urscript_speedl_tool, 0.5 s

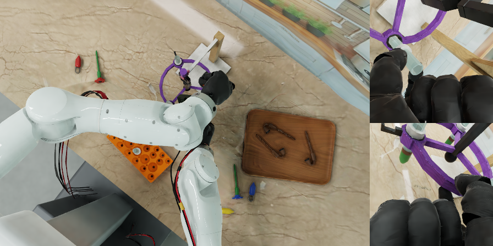R 42 1187 165, -14 1 99, -6 -100 1, 12, tips -22 -121 185, -6 -145 193, -24 -119 109, -11 -114 98, 0 -120 88. L 94 1122 221, -13 97 19, 61 -7 79, 12, tips -33 142 198, -27 154 190, -32 128 106, -16 126 95, -5 130 83. Camera 1292, 0 99 11, 100 0 0

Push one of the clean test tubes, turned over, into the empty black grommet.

speedl(in_tool([0.000, 0.000, 0.000, 0.00, 0.00, 0.00]), a=5) # right
rq_move(255) # right
set_thumb([0.000, 0.000, 0.000]) # right
set_index([0.000, 0.000, 0.000]) # right
set_middle([0.000, 0.000, 0.000]) # right
set_ring([0.000, 0.000, 0.000]) # right
set_little([0.000, 0.000, 0.000]) # right
speedl(in_tool([-0.007, 0.000, 0.028, 0.00, 0.00, 0.00]), a=5) # left
rq_move(255) # left
set_thumb([0.006, 0.005, -0.002]) # left
set_index([0.001, -0.002, -0.001]) # left
set_middle([0.000, 0.000, 0.000]) # left
set_ring([0.000, 0.000, 0.000]) # left
set_little([0.000, 0.000, 0.000]) # left
